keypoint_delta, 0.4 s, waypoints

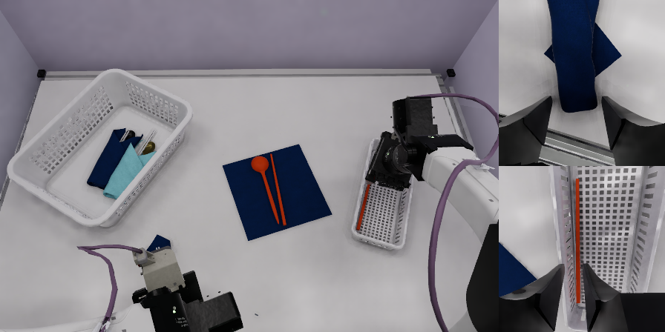R 283 740 398, 4 89 45, 93 13 -35, 20. L -133 781 122, -22 85 48, 93 3 38, 58. Camera 813, 1 87 50, 100 -1 0

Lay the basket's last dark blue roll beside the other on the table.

R498540502503504494495502496 L457402568532502496510504511
